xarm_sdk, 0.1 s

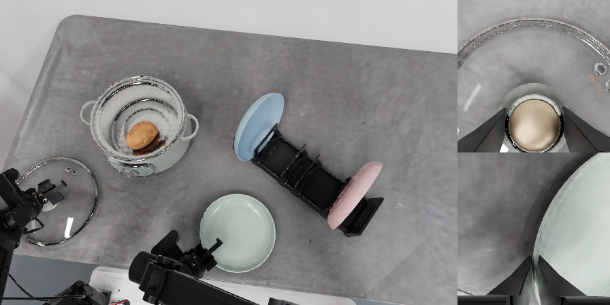R 137 44 27, 29 -30 -91, 65 -64 42, 4. L 232 484 62, 38 31 -87, 63 -78 0, 46. Camera 153 -2 821, 31 3 -95, 12 -99 0
right.set_servo_cartesian([136.8, 44.5, 27.3, 155.2, 0.3, 45.4])
right.set_gripper_position(37)
left.set_servo_cartesian([231.8, 483.6, 61.9, -179.8, -29.1, 39.1])
left.set_gripper_position(443)

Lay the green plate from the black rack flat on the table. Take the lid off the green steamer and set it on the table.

right.set_servo_cartesian([138.6, 35.8, 22.1, 152.8, 1.1, 45.3])
right.set_gripper_position(0)
left.set_servo_cartesian([230.8, 482.7, 53.0, -179.9, -28.8, 38.9])
left.set_gripper_position(0)
